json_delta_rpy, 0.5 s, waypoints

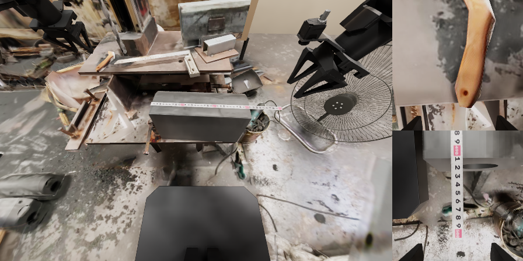R 470 -221 253, 2 35 -94, 100 -5 0, 49. L 664 410 248, 24 -2 -97, -5 -100 1, 52. Base. Camera 221 23 466, 50 1 -86, 1 -100 -1

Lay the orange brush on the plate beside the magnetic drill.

{"done": true}
